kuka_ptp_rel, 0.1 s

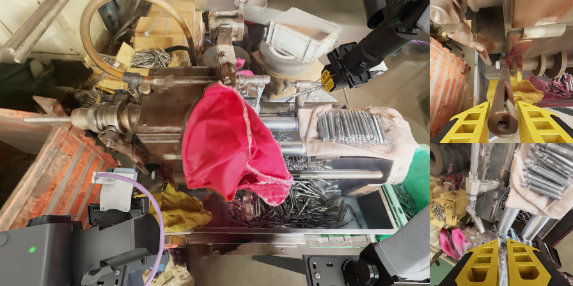R joints 0 113 105 -68 -8 71, 433 -286 156, 25 14 -96, -91 -32 -28, 4. L joints -73 54 29 -51 -40 -65, 149 191 83, 67 3 -75, -2 -100 -7, 26. Camera 48 1 539, 48 1 -88, 1 -100 -1

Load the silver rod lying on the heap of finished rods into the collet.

R: PTP_REL {A1 0.70, A2 0.66, A3 -0.20, A4 0.26, A5 -0.38, A6 0.78}
R: GRIP(0.5)
L: GRIP(0.0)
